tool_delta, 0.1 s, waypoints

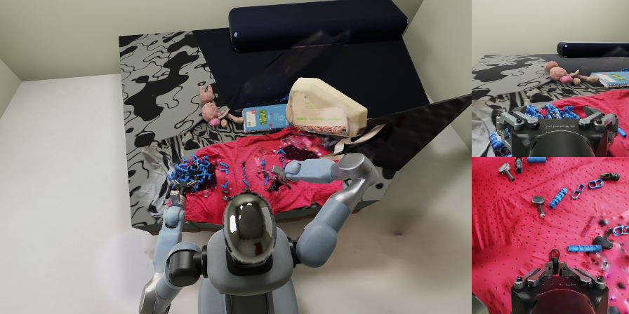R 169 1347 646, -33 94 10, 31 1 95, 11. L -300 1207 690, 6 26 96, 100 -1 -6, 103. Camera 1365, -2 84 55, 100 2 0

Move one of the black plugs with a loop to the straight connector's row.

R498499500500500500536 L501501500
